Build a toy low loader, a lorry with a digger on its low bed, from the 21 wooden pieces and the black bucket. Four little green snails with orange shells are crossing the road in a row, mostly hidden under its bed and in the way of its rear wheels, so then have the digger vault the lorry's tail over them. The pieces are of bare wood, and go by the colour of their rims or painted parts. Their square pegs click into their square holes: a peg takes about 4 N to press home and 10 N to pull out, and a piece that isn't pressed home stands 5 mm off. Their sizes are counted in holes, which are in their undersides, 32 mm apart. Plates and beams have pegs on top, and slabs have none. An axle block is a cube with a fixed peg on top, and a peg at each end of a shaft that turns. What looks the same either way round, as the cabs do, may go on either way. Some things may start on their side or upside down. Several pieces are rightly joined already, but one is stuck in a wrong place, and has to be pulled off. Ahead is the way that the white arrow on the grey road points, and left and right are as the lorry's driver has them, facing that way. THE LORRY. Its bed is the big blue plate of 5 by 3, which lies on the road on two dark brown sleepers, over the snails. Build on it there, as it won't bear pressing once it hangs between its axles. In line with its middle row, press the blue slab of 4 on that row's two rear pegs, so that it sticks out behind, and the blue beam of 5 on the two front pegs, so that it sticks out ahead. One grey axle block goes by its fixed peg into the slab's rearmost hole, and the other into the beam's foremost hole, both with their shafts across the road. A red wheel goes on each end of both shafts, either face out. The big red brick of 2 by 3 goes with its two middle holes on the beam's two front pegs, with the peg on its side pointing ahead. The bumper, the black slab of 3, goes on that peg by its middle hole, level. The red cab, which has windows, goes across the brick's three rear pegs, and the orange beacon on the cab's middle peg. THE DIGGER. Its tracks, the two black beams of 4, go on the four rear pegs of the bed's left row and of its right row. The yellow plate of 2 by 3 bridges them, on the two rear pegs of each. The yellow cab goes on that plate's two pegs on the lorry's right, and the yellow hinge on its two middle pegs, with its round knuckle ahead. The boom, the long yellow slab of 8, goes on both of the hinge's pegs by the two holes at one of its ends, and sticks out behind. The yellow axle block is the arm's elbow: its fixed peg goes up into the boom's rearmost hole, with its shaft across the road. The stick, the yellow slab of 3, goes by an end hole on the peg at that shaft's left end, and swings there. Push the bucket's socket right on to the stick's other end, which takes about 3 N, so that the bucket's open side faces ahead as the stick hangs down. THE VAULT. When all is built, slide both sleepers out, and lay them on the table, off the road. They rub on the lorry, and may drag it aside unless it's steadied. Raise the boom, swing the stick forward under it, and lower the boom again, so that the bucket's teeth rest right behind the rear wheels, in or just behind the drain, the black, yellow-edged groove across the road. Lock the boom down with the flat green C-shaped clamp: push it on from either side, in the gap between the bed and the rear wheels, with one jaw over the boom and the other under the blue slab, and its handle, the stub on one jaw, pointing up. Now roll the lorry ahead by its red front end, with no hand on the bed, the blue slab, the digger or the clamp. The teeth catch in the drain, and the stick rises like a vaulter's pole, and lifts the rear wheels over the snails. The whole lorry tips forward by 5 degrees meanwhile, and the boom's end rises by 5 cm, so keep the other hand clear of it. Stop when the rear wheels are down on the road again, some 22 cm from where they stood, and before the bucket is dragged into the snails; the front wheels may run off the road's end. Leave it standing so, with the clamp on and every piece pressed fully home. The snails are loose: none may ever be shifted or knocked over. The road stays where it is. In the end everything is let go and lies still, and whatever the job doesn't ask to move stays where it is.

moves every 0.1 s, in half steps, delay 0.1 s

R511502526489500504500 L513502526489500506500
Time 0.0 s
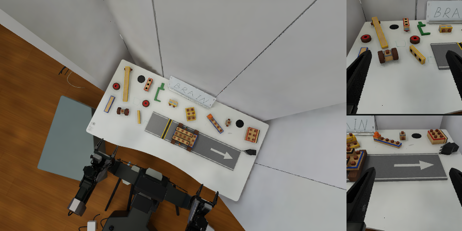C584 R553803170544515589590501456098 L402799239544509589590503456098

R524506550476502511500 L524502550478500513500
R532516569466502515500 L532510569469500517500
R538522576465502517500 L536522574465500517500
R536522576467502517500 L536522574467500517500
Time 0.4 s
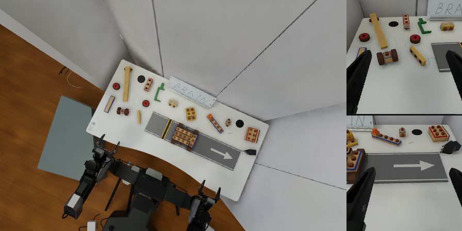C584 R558801179543526586590500456098 L407797249543522588590503455098

R536524578467502517500 L537520574467500517500
R535522581467500517500 L538516576469500517500
R536522576466500515500 L539514574471502516500
R535530572476500511460 L519536565470496512493
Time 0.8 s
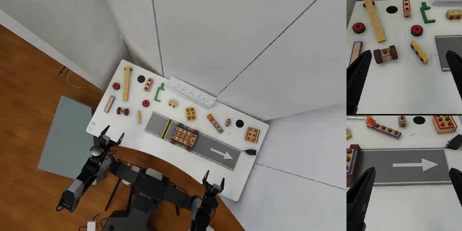C584 R564802194540545580590500456098 L414798262540541582589502455098

R534538569483498508460 L499560557467490511493
R521536541489498504461 L491552535477490509500
R522538540489500504481 L490546531481490508500
R527534552493498504492 L490544533481488506500
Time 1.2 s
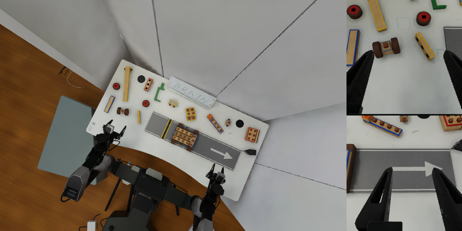C584 R568806204537550578590499457047 L413807269534555576592500460091

R531540561489498506500 L489552537477488509500
R531548561487498507500 L490556539475488509500
R532544565489498504500 L488556539475488509500
R531546563489498504500 L487556537475488509500
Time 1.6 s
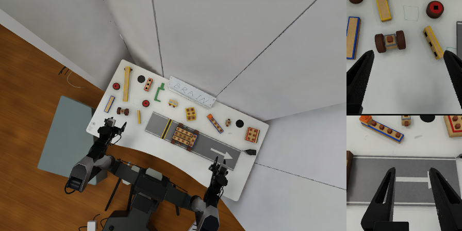C584 R574811216534554577592499460046 L411816276525567570595498468091

R531546563489498506500 L487558537475488509500
R531546563489498506500 L489558537475488509500
R533544563489498504500 L489558537475488509500
R531546561489498504500 L489556535475488509500
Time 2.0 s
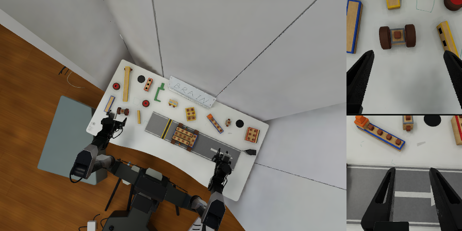C584 R579817228531559575593499462046 L409825283516578561597498476091

R531546563491498504500 L489556535477490507500
R531546561491496504500 L491554535479490506500
R531546561491496506500 L493554528485494505500
R533544563489498506500 L498554521491498504500
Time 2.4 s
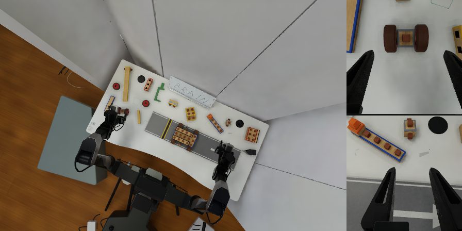C584 R584823240528562573594499465046 L407834289510585551599499483091

R533544561491498504500 L499552515495498503500
R533544563491498504500 L500534508
R531546561491498504500 L498518500
R529542553493498504500 L500506500
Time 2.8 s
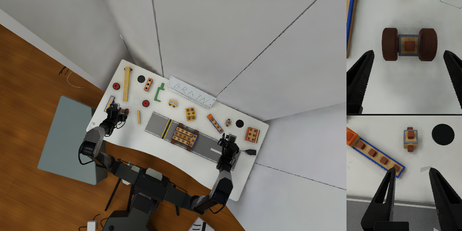C584 R590828253525566571595499468046 L407841290509587549599499484091

R524540548493498504500
R523538542493498504500
R520534537495500503500
R515530525
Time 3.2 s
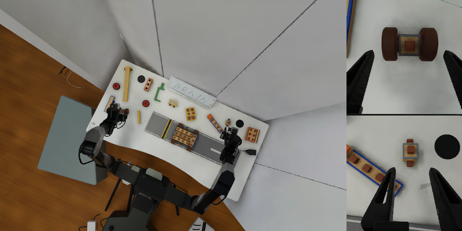C584 R594833262523569569595499470046 L407841291508587549599499484091

R510530518496500501500
R507528513
R504528509
R504526507
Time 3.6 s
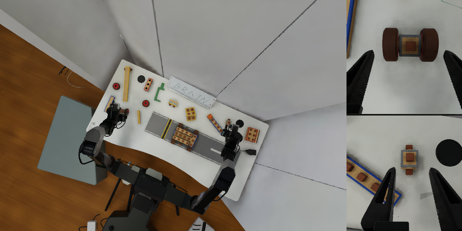C584 R595836265522570568595499470046 L407841291508587549599500484091

R504522507
R504520507
R502520508
R499518506
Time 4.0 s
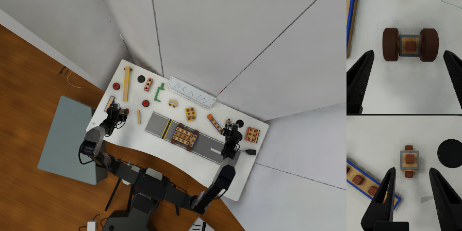C584 R596839266522570568595499470046 L407841291508587549599500484091

R499514504
R498508502
R500506502
R498504500
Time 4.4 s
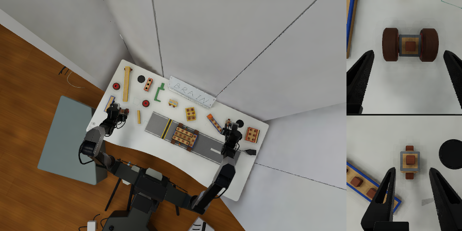C584 R596840267522570568595499470046 L407841291508587549599500484091

R498506500
R498506498
R498506498
R500506500
R500504500
R498506498
R500506498
R498506498
R498506500
R500504500
R500506498
R498506498
R498506498
R500506500
R500504500
R498506498
R498506498
R500506498
R500506500
R500506500
R498506498
R499528506496500503500 L505520503498502500500
R502548512 L509540506
R503560514 L507550505
R500560512 L503552504
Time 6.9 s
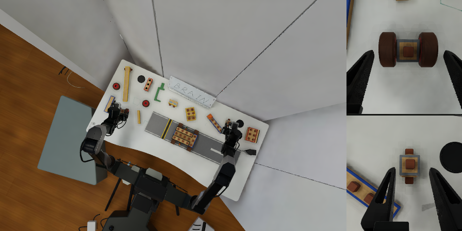C584 R597845269522570568595499470046 L408845292509586550599500483091

R500546510 L499540504
R500536510 L498534502
R501522506498502500460 L498520500498500500460
R498514502498502500460 L500510498498500500460
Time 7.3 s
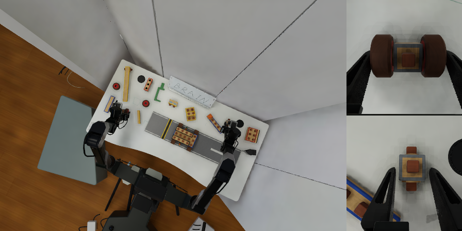C584 R597851271521571567595499470033 L408851293509587549599500483078

R498508500498502502467 L500502500498500500460
R498506498498500502470 L500502500498500500460
R498506498500500500470 L500502500500500500460
R500506498500502500470 L500502498500500500460
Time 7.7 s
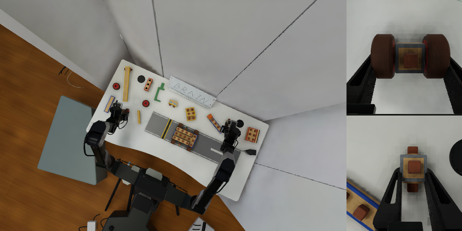C584 R597851271522571567595499470031 L408851293508587549599500483076

R500494500 L500492500
R500486498 L498482502
R500468498 L498464500
R500450500 L501446506
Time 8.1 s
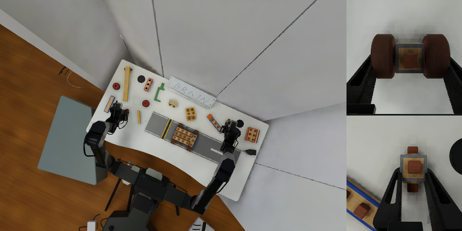C584 R597850270521572566595500470031 L408850292508589546599500483076

R503458504 L502454512506502499490
R503476504 L503470514508502498490
R502496500 L499488506
R502506498 L499492504
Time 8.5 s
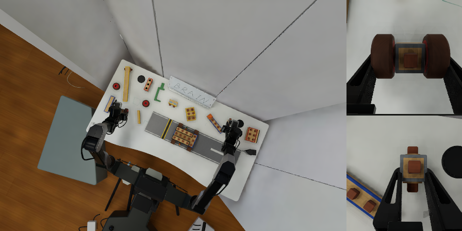C584 R597843271522571568595499470031 L408845293508588548598500482076

R500506498 L499494504
R500506498 L499494504
R502506498 L498494502
R502506498 L501494504
R500506498 L501494504
R500506498 L501494504
R502506498 L499494504
R500506498 L501494504
R500506498 L501494504
R500506498 L501494504
R500506498 L499494504
R502506498 L498494502
R500504498 L500494502
L501494504
L501494504
L498494502
L498494502
L501494504
L501494504
L500496502
L498496502
R487480486500496500490 L510476498495494495490
R472458475500490500490 L521454494488490492490
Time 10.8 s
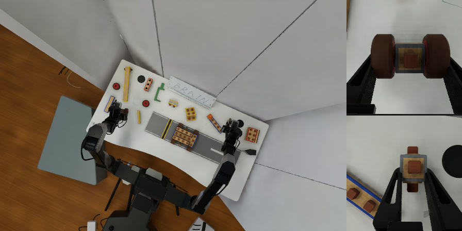C584 R597844270521571567595500470031 L408845291507589545599500484076

R457452460502486500490 L530450496488490490490
R450452455506486499490 L533456500490490490490
R446464448504484499490 L529470494484488491490
R444474446502484498490 L529476492482488491490
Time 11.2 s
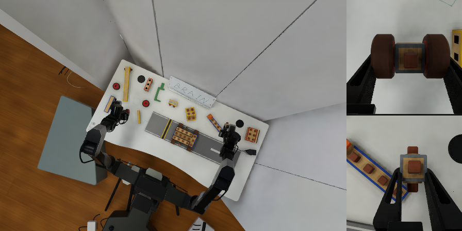C584 R588838261515571569598500479031 L413839289509593535600493494076

R446478446502486498490 L529478492484488491490
R442482444502484500490 L529482490482488491490
R462486465502490500490 L520488496489494494490
R465488466502490500490 L518488498491494494490
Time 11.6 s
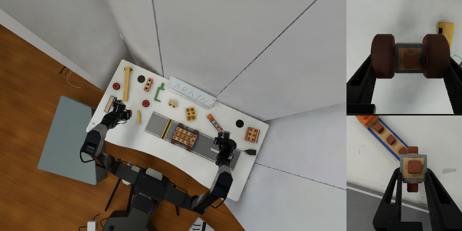C584 R579836251509572569599500487031 L417835287511596525599488502076

R455490458504486499490 L521486492484490493490
R443496442502484500490 L526482489482488491490
R464494464502490500490 L520486496491492494490
R464496464502490500490 L519486494489492494490
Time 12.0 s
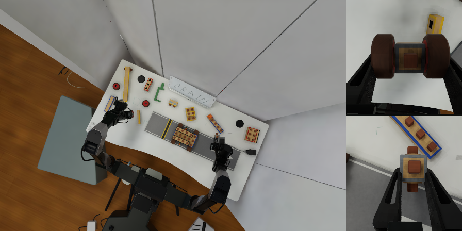C584 R571836243503571570600500495031 L421833285514598517598484511076

R457498458502486500490 L524484489482488493490
R449504449500486500490 L527482491482488491490
R454506454502488500490 L527482491482490491490
R459510459502488500490 L525484491482488493490
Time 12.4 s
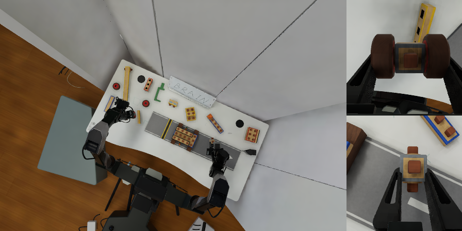C584 R563837235498570571600500503031 L425830282518598505596481522076

R464512464500488500490 L523484493484490493490
R474508475500492500490 L517490494489494494490
R483514487 L515490495491494496490
R491518494 L515490495491492496490
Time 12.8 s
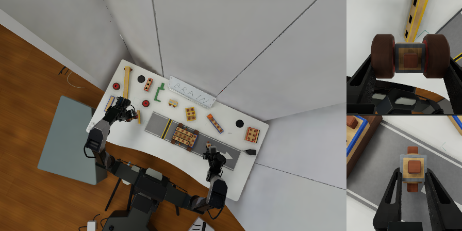C584 R558839230495570571600500508031 L428828280521598498594480529076

R493524493 L515490495491494496490
R493524493 L512492498493496495490
R493520495498496500490 L510492498493496497490
R493518495 L509492496493496497490
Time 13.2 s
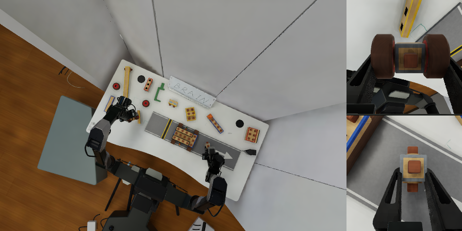C584 R558842230494570571600500508031 L431827279524597493592480534076

R495518495 L509492496493496497490
R495518495 L509494496495496497490
R497512496 L506496501
R497506496 L504496501
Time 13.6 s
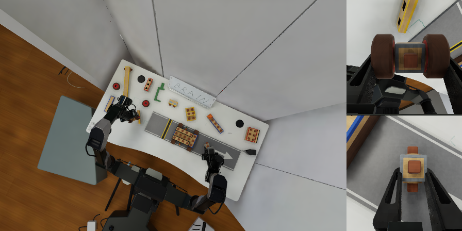C584 R557845229494570571600500509031 L432826279525596490591480536076

L502496502
hold
hold
hold
hold
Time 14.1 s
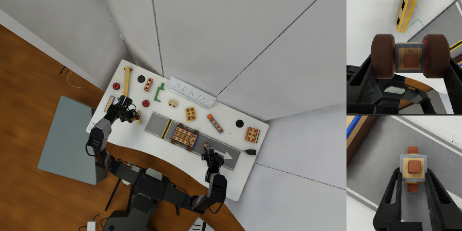C584 R557845229494570571600500509031 L432826279525596490591480536076

hold
hold
R502508500498502502490 L514490491489492494490
R502516500 L529480482476484491490
R502520500 L537478480471482489490
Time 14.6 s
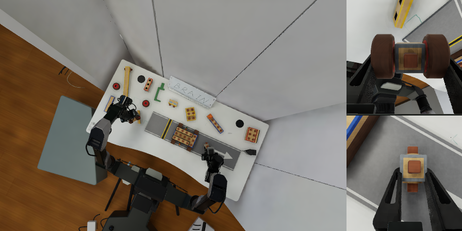C584 R557846229494570571600500509031 L435823277530594484588480544076

R502522498 L537480482471482489490
R502518498 L537482480471482489490
R500514498 L537480480471482489490
R502508498 L537480480471482489490
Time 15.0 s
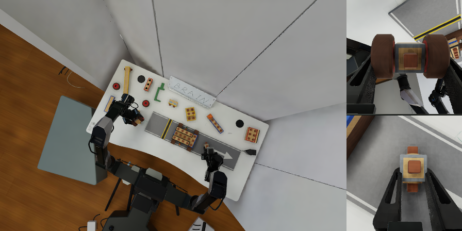C584 R557849229493570571600500509031 L442818272540587471579483559076

R502504500 L537480480471482489490
R502504498498502502514 L537480480471482489490
R502504498498502502509 L537480480471482488490
R502476487500500500507 L535482481471482489490
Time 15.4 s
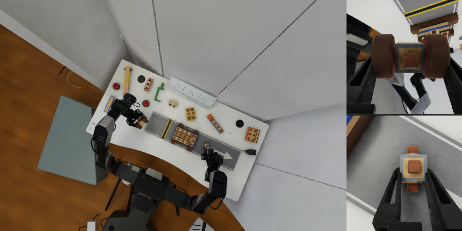C584 R557849228493571570600501509040 L451813268554574460567492574076

R503446477 L533482481474484491490
R507442482 L522488487482490493490
R486440501514494487500 L524484487482490491490
R461446508518484480500 L531478481475484489490
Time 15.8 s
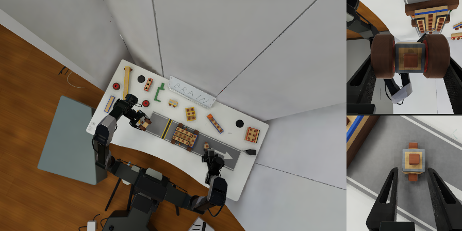C584 R556842226494570571599498510040 L456810266561565455560499580076

R462464506514486487500 L522486485484490493490
R461470510515486485505 L519488484484490493490
R450472516518484478505 L529478484478484490490
R432472518520478478500 L534474477473482489490
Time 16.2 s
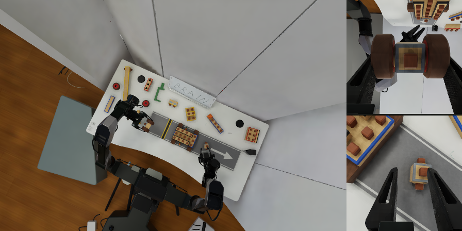C584 R547835228494562578596484521044 L461807263570554452551509585076

R432474518520476478500 L536474476475482487490
R434474517520476478500 L521482483486492491490
R434476516518478478500 L504490489
R434476517520478476500 L500496498
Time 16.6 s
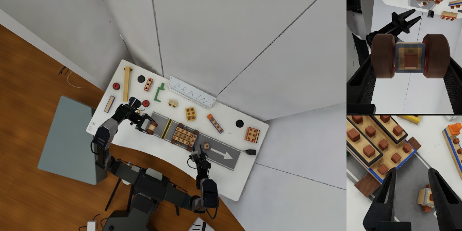C584 R535829232490551586588464531044 L466804260576544452545518587076

R433474520520478476500
R433476520520478478500
R435474519520476478500
R435472519520478478500
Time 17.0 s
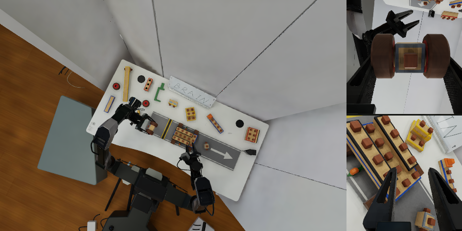C584 R522823235484541590574445538044 L466804260576544452546517587076

R435472521520478478500
R433470522522478477500
R435472521522478477500
R433472522522478477500
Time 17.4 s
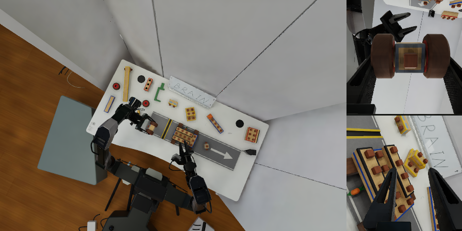C584 R509817239476530592557427539044 L466804260576544452546517587076

R435472521520478478500
R433472522520478478500
R431470522520476478500
R431472522520476478500
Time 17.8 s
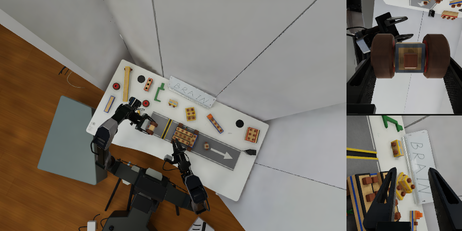C584 R496812243466522591537414535044 L466803260576544452546517587076

R433472522522478477500
R433472520522478479500
R433472520520478480500
R460484514512488487500
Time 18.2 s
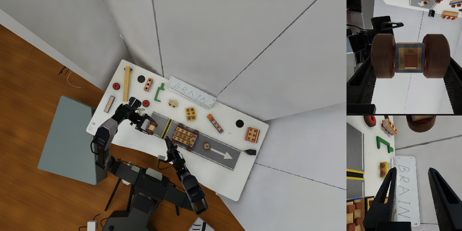C584 R484806247454515588517405525044 L466803260576544452546517587076

R464484513510490490500
R462484512511486485500
R458482513512486487500
R475488509507492493500
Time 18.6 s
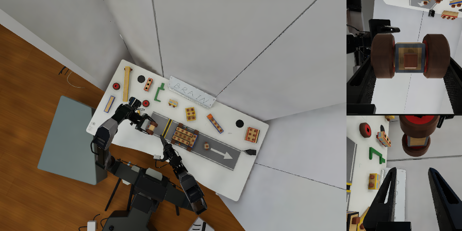C584 R477803249449513585506402518044 L466803260576544452546517587076

R480496512503496495500
R483498516
R483500518502498500500
R485500515
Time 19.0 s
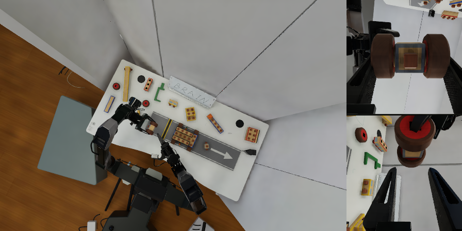C584 R473802251447512584504401517044 L466803260576544452546517587076

R486502513502498498500
R488502513
R488502513
R488502511502498498500
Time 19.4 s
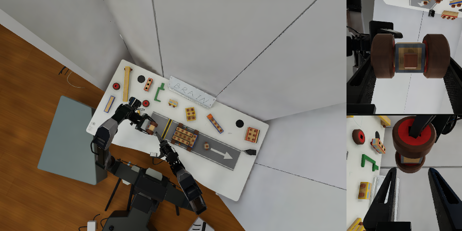C584 R472802253446512584503401516044 L466803260576544452546517587076

R491502506
R496502503
hold
hold
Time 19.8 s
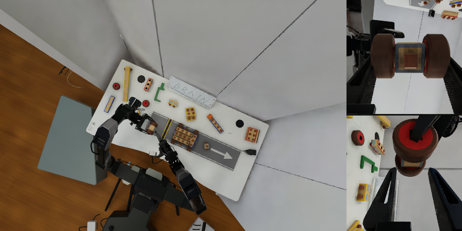C584 R471802254446512583502401515044 L466803260576544452546517587076

hold
R491502514496502501500
R486504523494504501500
R485504526
R486504521
R489504518
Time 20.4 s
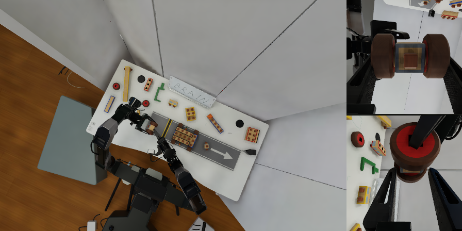C584 R468802258447513584502401517044 L466803260576544452546517587076

R491504516
R491504514
R492504512
R490504512
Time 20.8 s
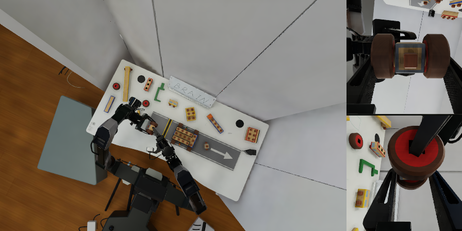C584 R466803261447513584502401517044 L466803260576544452546517587076

R492504512
R495502507498502502460
R498502502498502502460
R500502500500500500469
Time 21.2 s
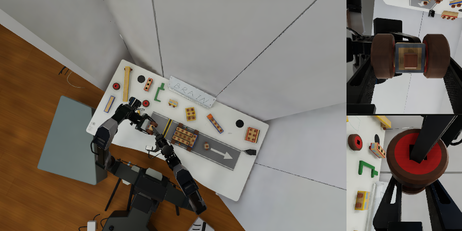C584 R466803262447513584503402517031 L466803260576544452546517587076

R500500500500500500470
R500502500498500500470
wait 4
L500500500500498500514
L500500500500498500509
L477488515502500500507
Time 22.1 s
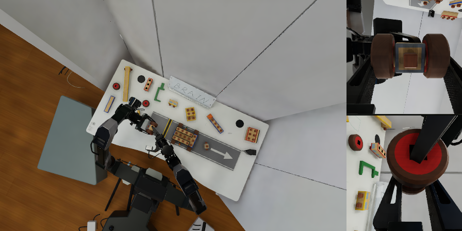C584 R465804262447515583503402519031 L466803260576544453545516588084

R500496500 L453480530
R500494500 L462486532498496502500
R500496498491496506490 L456506533496484511500
R494494493482490514490 L443516532495478517500
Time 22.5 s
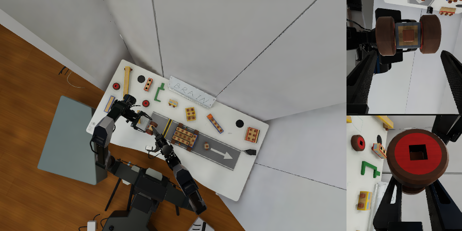C584 R465805261446517582504403522031 L459800264577545454544515589084

R497486495488492511490 L448514525497482515500
R500482498486492513490 L451516522497478515500
R493488493479488517490 L445528521496472519500
R492488491477486517490 L434532526496466521462
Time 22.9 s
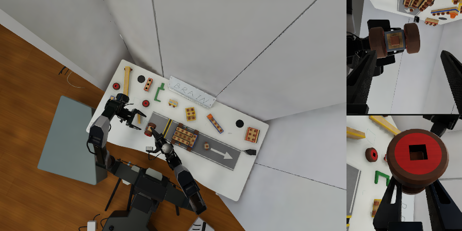C584 R462805259437522574511408537031 L449804270578553465527523594084

R492488491477486517490 L434530526498466521462
R492488491475486517490 L436528525498468521475
R492488491475486517490 L436530525496468521494
R491492494475486517490 L434530526496466521500
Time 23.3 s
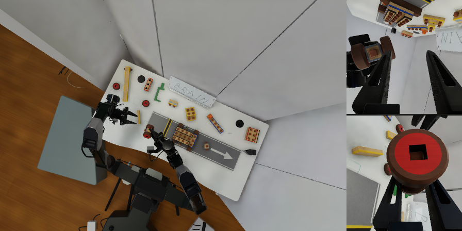C584 R460805256426528562516419556031 L437809275576563481502527596047

R491496494475488517490 L434532526496466521500
R491498494475488515490 L434530526498468521500
R490500492475486515490 L434532526496468521500
R490498492475486517490 L434532526496466521500
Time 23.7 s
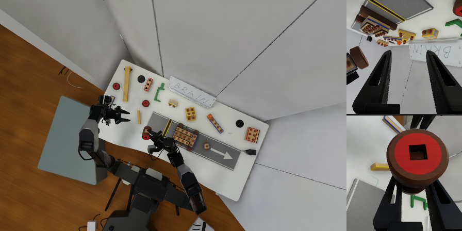C584 R457804253417529548519433572031 L425815280569573495477528593047

R490498492475486517490 L436534525496466521500
R490500492473486516490 L435534523496468521500
R491500494473486516490 L433534524496468521500
R491500494475486517490 L433534524494466522500
